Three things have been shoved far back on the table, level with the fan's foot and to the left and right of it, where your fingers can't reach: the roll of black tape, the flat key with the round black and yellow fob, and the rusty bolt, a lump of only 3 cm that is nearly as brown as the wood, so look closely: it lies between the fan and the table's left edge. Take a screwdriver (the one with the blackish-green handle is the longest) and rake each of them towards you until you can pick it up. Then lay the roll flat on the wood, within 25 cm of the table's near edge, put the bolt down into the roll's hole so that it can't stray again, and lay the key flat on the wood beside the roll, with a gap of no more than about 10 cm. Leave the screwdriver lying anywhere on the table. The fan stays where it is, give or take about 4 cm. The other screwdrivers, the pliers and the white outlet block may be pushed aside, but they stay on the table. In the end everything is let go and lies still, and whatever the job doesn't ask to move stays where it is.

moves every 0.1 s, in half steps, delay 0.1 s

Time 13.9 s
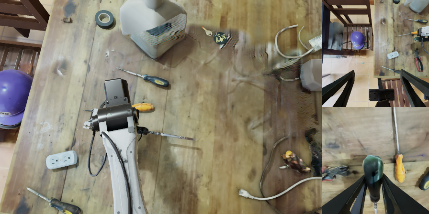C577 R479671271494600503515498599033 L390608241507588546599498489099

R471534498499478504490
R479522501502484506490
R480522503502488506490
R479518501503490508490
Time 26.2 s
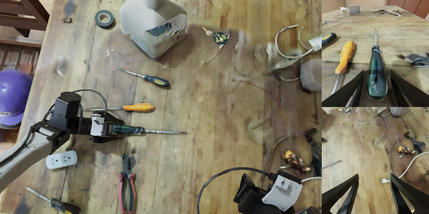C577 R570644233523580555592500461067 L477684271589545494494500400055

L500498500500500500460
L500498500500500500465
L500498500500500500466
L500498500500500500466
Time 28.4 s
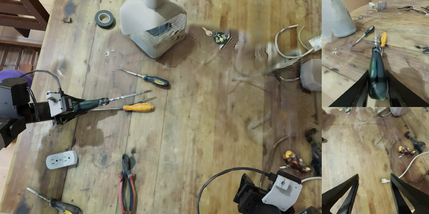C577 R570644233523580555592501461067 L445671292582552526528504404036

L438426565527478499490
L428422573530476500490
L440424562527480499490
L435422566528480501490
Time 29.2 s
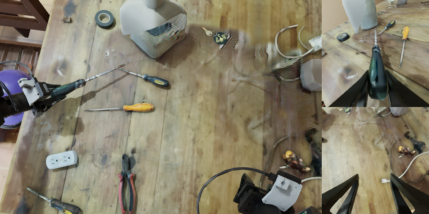C577 R570644233523580555592501461067 L427668305572552546547513413036

L430434572526478501490
L422436579527476503490
L435444568524480502490
L431452568522478503490
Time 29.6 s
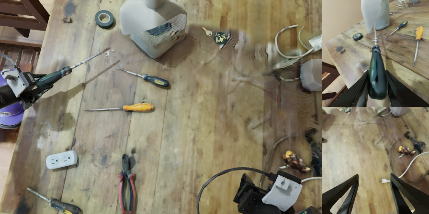C577 R570644233523580555592501461067 L418664312566550556555518419036

L426458567522478503490
L417454577522474503490
L430452566522478503490
L426448567523478504490
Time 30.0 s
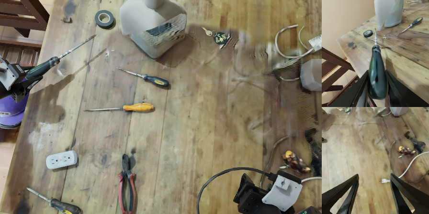C577 R570644233523580555592501461067 L408664319559549564563521425036

L425446568525478504490
L415444577525474506490
L427448563523478504490
L423450564523476504490
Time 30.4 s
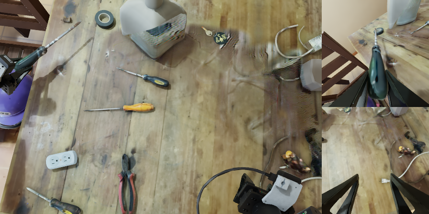C577 R570644233523580555592501461067 L399663326551548571570525433036

L423450568523476504490
L417448577525474506490
L420466584522478507490
L429482585519482510490
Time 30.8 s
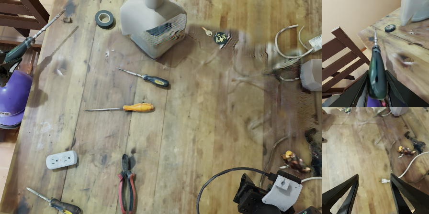C577 R570644233523580555592501461067 L390664334543546578576528441036

L457506581512490510490
L483526564503498509490
L494520543501502508490
L501514532502504510490
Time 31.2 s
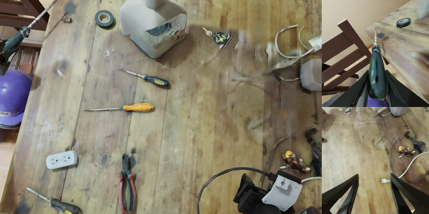C577 R570644233523580555592501461067 L385673344539549578577529443036

L501502527503504509490
L505492532508506510490
L506484528510504509490
L507486519507504508490
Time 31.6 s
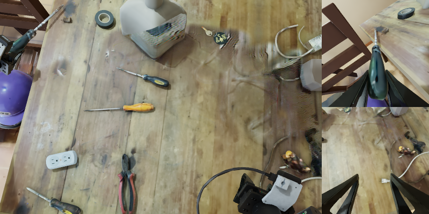C577 R570644233523580555592501461067 L386678346539552576575529441036

L505486513507502508490
L504480516509502507490
L503486514509502507490
L503492514507502508490
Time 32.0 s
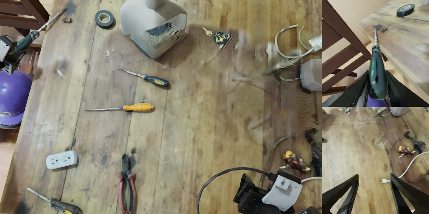C577 R570644233523580555592501461067 L387678346539553575574530440036

L504498511507502508490
L504500511505502507490
L503500509505502507490
L503500508505500507490
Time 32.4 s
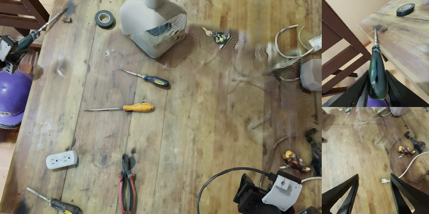C577 R570644233523580555592501461067 L388679347539552576574531440036

L500498506504500505490
L500498506504500505490
L500498506504500505490
L500498506504500505490
L499498504
L499498504
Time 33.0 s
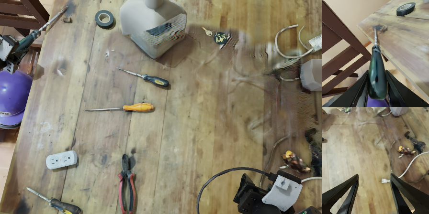C577 R570644233523580555592501461067 L388679348538552576573533440036

L499498504
hold
hold
L496498501
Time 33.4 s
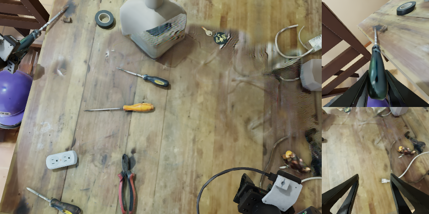C577 R570644233523580555592501461067 L388679348538552576573534441036

L498496501
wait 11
L504498492498508501490
L507500485495516504490
L513502478493522505490
L521506471492530503490
L529510464494534500490
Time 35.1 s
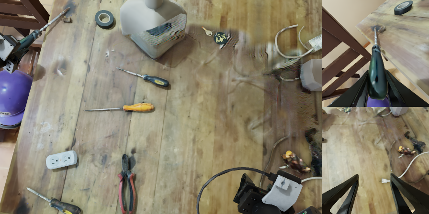C577 R570644233523580555592501461067 L389677347541554574568536436036

L534514458494536500490
L534514454493538498490
L531510451491538499490
L528506449491538499490
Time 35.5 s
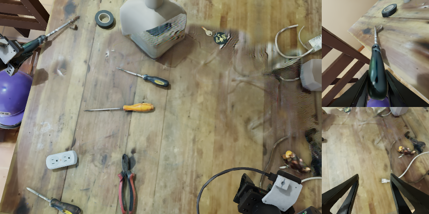C577 R570644233523580555592501461067 L394678343550556566557536426036

L526508448493536498490
L526510444492536496490
L525510440492536496490
L526508435492536496490
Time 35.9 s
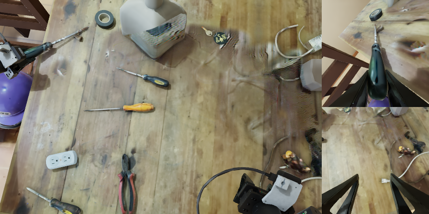C577 R570644233523580555592501461067 L397679337559559556543536417036

L524502436493536498490
L521498439493532498490
L518494443492528496490
L513488448494522496490
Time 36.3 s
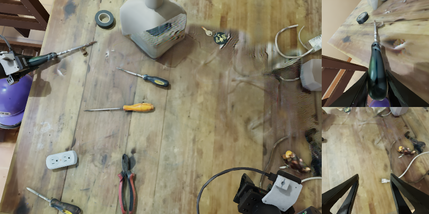C577 R570644233523580555592501461067 L400681331564561547532535412036

L512484451496518495490
L510480452498512494490
L509474454499506496490
L510474456
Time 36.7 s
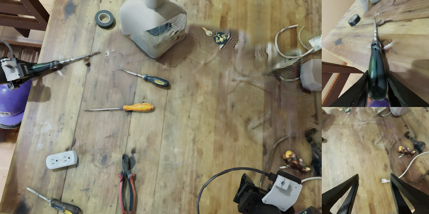C577 R570644233523580555592501461067 L401683325567562542527533409036

L510474462501500497490
L511474460
L512474457502498499490
L513474453
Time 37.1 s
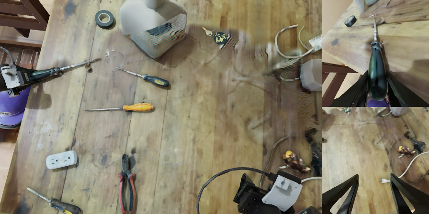C577 R570644233523580555592501461067 L402683319566562542527533409036

L514474450502496499490
L518474449500494500490
L523474445
L526474444
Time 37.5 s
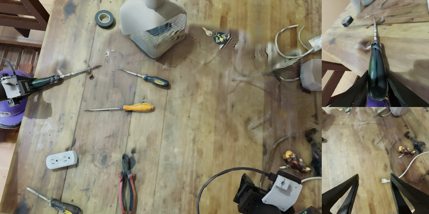C577 R570644233523580555592501461067 L403683310564563543529532410036

L528472441502496499490
L523458447504496494490
L519442453507496489490
L510408469511498479490
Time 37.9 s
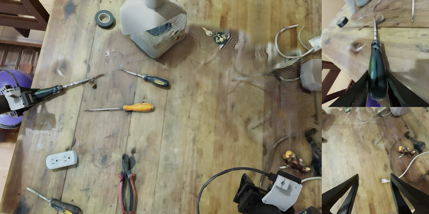C577 R570644233523580555592501461067 L406682300563564544531530410036

L503374484519500470490
L505380496520502472490
L506404498517504477490
L506438494510504481490
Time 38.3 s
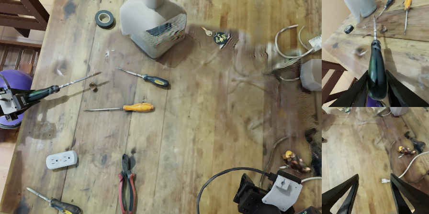C577 R570644233523580555592501461067 L406672300567557548534534413036

L509458488505504485490
L508462487503504486490
L509462488504504488490
L505462492505504490490
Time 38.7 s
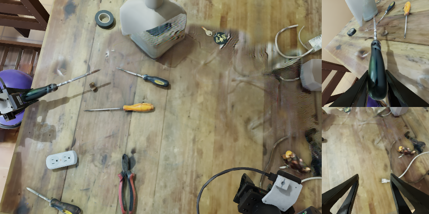C577 R570644233523580555592501461067 L407670299569555548535533412036

L503466497505502492490
L504478499504502494490
L501494497
L501506497
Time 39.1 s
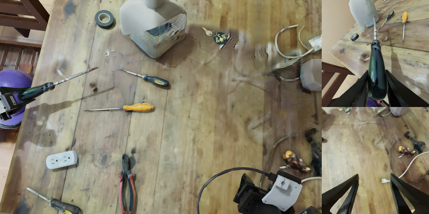C577 R570644233523580555592501461067 L408666299571551549535534413036

L499510498
L500508500
L500506500
L498506501
L498506501
L498506501
L500506500
L498506501
L498506501
L500506500
L500506500
L498506501
L500506500
L500506500
L507500508487492494490
L514496516474484488490
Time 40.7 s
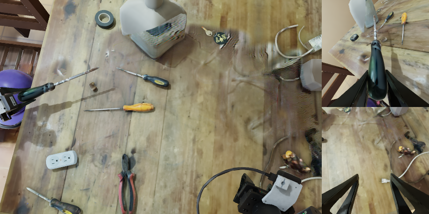C577 R570644233523580555592501461067 L408666299571551548536533413036

L522492526463478481490
L524486532460474476490
L532488531454474474490
L535492528452472473490
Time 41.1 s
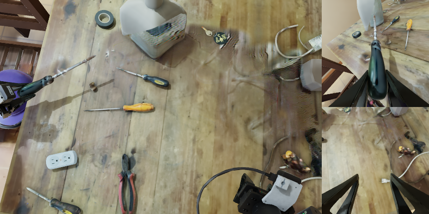C577 R570644233523580555592501461067 L410663304571551548549513414036

L534492528450470473490
L534490528450470473490
L534488528452470473490
L534486530452468473490
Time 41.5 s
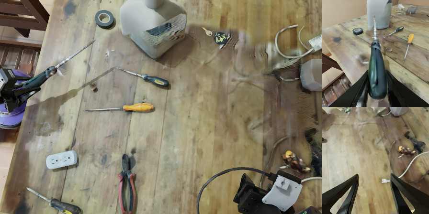C577 R570644233523580555592501461067 L414661308571552547561488422036

L535486528452468473490
L536484529454468472490
L537482531454468474490
L537480531456468473490
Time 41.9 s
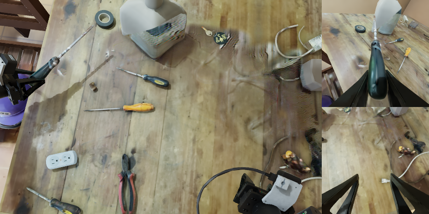C577 R570644233523580555592501461067 L418658311571552546567466434036

L539478531456468473490
L539480531456466471490
L541478532456466471490
L541476532458466473490
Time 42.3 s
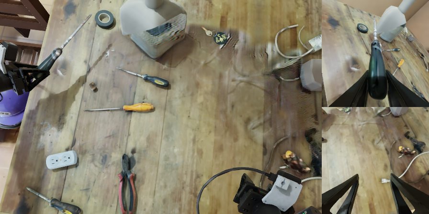C577 R570644233523580555592501461067 L424654315572552547570445454036

L541474532460466472490
L541472532460466472490
L541470532461466469490
L543468531461466469490
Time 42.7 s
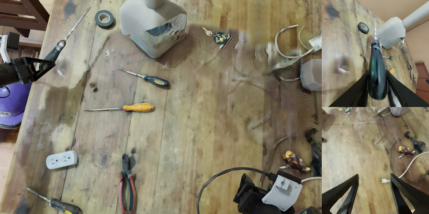C577 R570644233523580555592501461067 L430649320572550548565427479036

L542468529461466469490
L545466531463468469490
L545464531463468469490
L544464529463468469490
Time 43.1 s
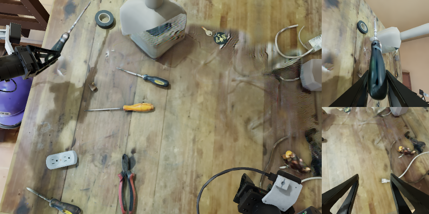C577 R570644233523580555592501461067 L436644323573548549555416500036

L546464528462468467490
L547464525464468466490
L547462524464468466490
L547460524466468465490
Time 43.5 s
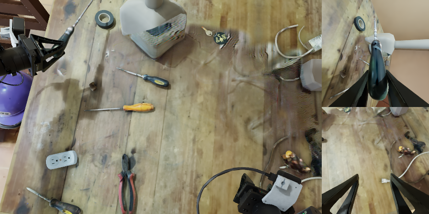C577 R570644233523580555592501461067 L443638326574544551536410525036

L547456524466468465490
L547456524467468463490
L532468518478476474490
L520484514486484484490
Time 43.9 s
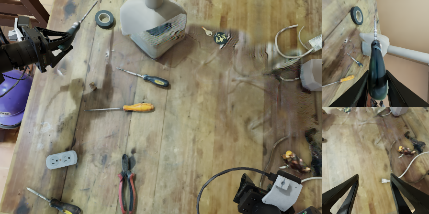C577 R570644233523580555592501461067 L449633327574541553520411542036

L508490516495490493490
L505490515503494497490
L505490513504494501490
L506492511504496501490
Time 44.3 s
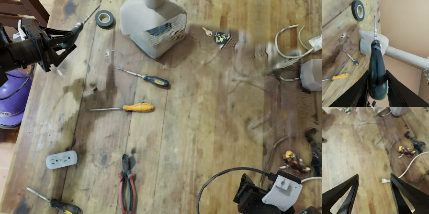C577 R570644233523580555592501461067 L450633328574541553515413546036

L502490512507496502490
L503492508507498502490
L504494505
L505494502
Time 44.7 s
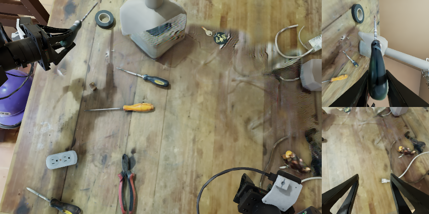C577 R570644233523580555592501461067 L449632329572541556515412545036

L504496501
L503496501
hold
hold
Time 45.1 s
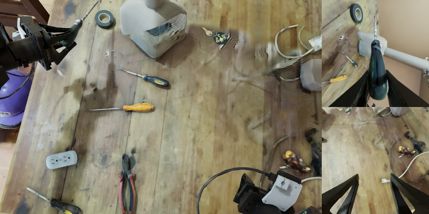C577 R570644233523580555592501461067 L450632329573540556515412544036

hold
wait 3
L501516508490494489490
L502528518480486480490
L503542525471480472490
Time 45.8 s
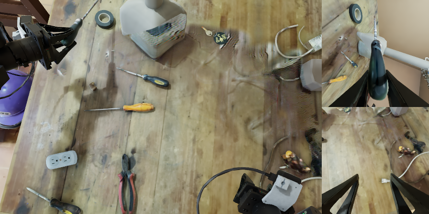C577 R570644233523580555592501461067 L450632330573539557512412545036

L502554529465478468490
L503558525468480471490
L501554521472482474490
L498548513481486482490
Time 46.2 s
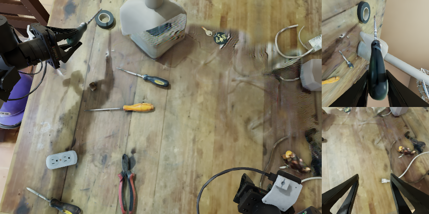C577 R570644233523580555592501461067 L451641334573538558497418558036

L498552507487490488490
L497560503489494493490
L498560501490496495490
L494548494490496497490
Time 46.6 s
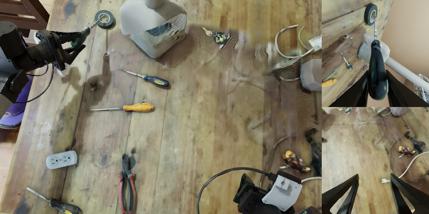C577 R570644233523580555592501461067 L451648335572537558492421560036

L488544485489498498490
L478530470485498499490
L472514453481498500490
L463506428473498501490
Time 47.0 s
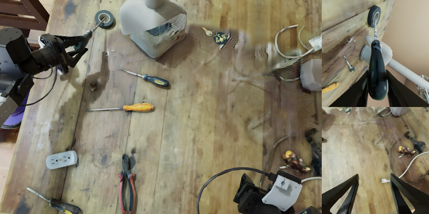C577 R570644233523580555592501461067 L451652333573536558493419559036

L452500413468498501490
L442500404466496500490
L436502400468496499490
L450506420471496498490
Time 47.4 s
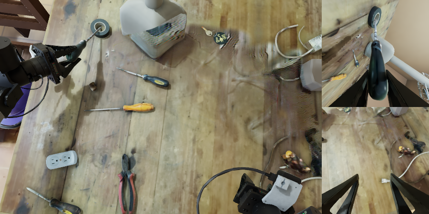C577 R570644233523580555592501461067 L444649322572541556494423564036

L454510419474498499490
L455514412478498497490
L462514418478498497490
L458514413478498497490
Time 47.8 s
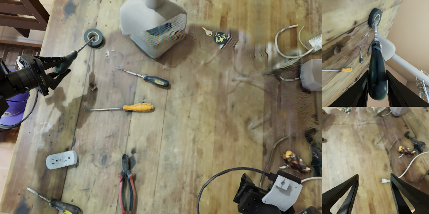C577 R570644233523580555592500461067 L439649313572542556494424565036

L455516410480498497490
L462516418480498497490
L458514413480498497490
L458516409480498497490
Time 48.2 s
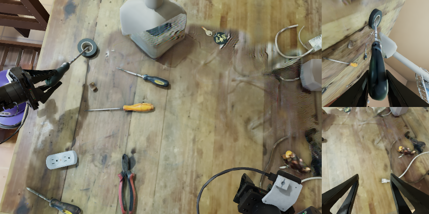C577 R570644233523580555592500461067 L433648304571543555494425565036

L464516417482498496490
L462514412480498497490
L460512406482498498490
L468512418482498498490
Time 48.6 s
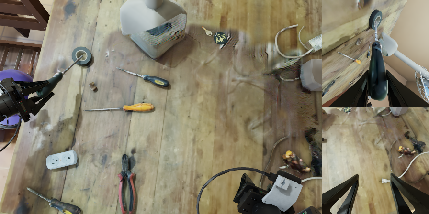C577 R570644233523580555592500461067 L428648294571543556494425566036

L471494425482498496490
L474476435484500497490
L481442441486502497490
L485412448488502496490
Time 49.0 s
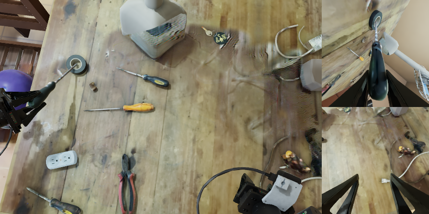C577 R570644233523580555592500461067 L425645289570545555493427568036

L495388462490502495490
L497374469492502496490
L497408469492502496490
L498454465490502495490
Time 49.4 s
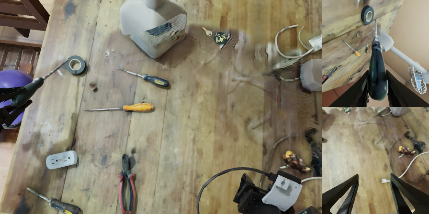C577 R570644233523580555592500461067 L424627289570544556493426567036

L497492463485502495490
L497506467485502495490
L498500471488502496490
L497498475492502496490
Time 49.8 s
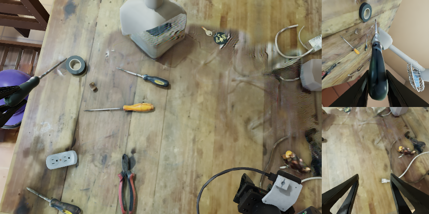C577 R570644233523580555592500461067 L424627287571546553493429570036

L499494479494500496490
L498492484
L500494487
L500500494
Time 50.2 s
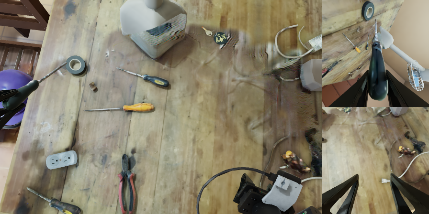C577 R570644233523580555592500461067 L424626285571546553493429570036

L500506500
L501508502
L501506502
L501506502
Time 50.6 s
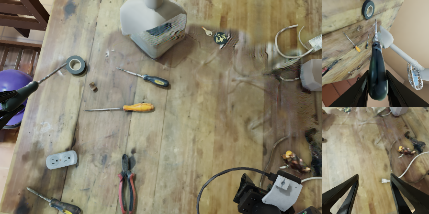C577 R570644233523580555592500461067 L424626284572546553492430571036

L501504502
L499504503
L499502503
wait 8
L526512497509506512490
L554522491515512524490
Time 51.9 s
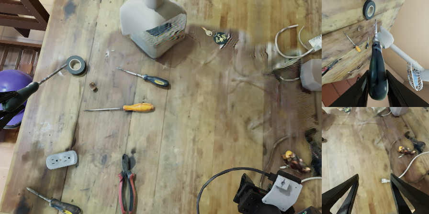C577 R570644233523580555592500461067 L424626284571546553492430571036

L554522491515512524490
L571522485521516529490
L568520488527514533490
L552516492524510530490
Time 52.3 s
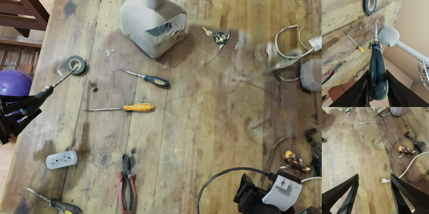C577 R570644233523580555592500461067 L436633281570552549509426566036

L557510492529512532490
L561508493532514535490
L549506495528510530490
L557510492529512532490
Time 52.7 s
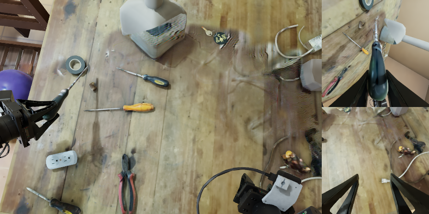C577 R570644233523580555592500461067 L445636279567556549523422558036

L559514493529512534490
L548512498528508530490
L556518497529510532490
L561528497527512535490
